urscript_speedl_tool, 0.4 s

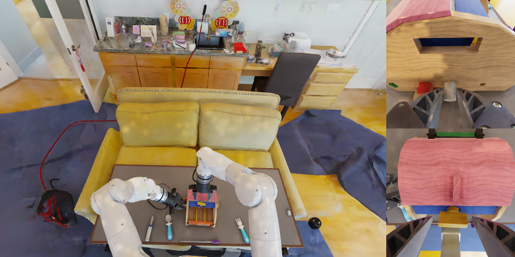R 77 1075 446, -2 96 -28, 100 1 -4, 55. L -19 1199 463, 72 69 -3, -5 1 -100, 15. Camera 1451, 2 74 67, 100 -3 0

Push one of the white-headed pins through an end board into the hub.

speedl(in_tool([0.002, 0.000, -0.037, 0.00, 0.00, 0.00]), a=5) # right
rq_move(76) # right
speedl(in_tool([0.001, 0.002, 0.001, -0.01, 0.01, 0.00]), a=5) # left
rq_move(255) # left
